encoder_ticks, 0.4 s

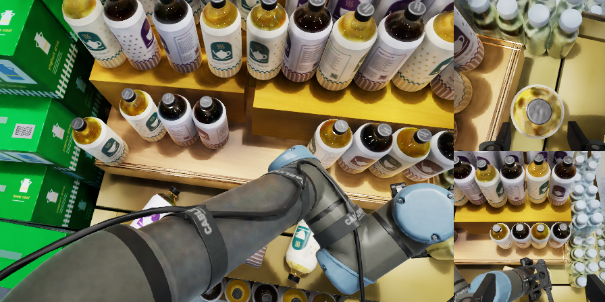R joints -74 -55 -110 -78 84 15, 380 -365 703, 48 1 -88, 0 -100 -2, 88. L joints -137 -135 -90 -26 81 26, 389 -372 255, 10 -36 -93, -97 -26 0, 58. Camera 271 -47 953, 31 11 -95, 15 -99 -6
1209,1418,796,1162,3005,2216,88,487,512,1028,1748,2972,2347,58

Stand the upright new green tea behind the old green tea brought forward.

1209,1418,796,1162,3005,2216,88,484,487,1040,1760,2973,2344,57
